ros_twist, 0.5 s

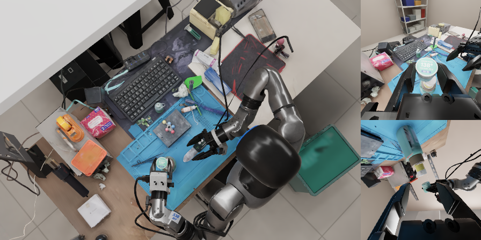R 176 93 158, 26 90 -34, -83 39 39, 53. L 216 191 202, 66 -68 -34, -72 -70 0, 37. Camera 122 203 1201, 15 -15 -98, -68 -73 0

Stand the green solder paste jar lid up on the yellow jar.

right_twist: {linear: {x: 0.000, y: 0.000, z: 0.000}, angular: {x: 0.00, y: 0.00, z: 0.00}}
right_gripper: {position: 0.053}
left_twist: {linear: {x: -0.005, y: -0.011, z: -0.008}, angular: {x: -0.01, y: 0.01, z: -0.09}}
left_gripper: {position: 0.000}
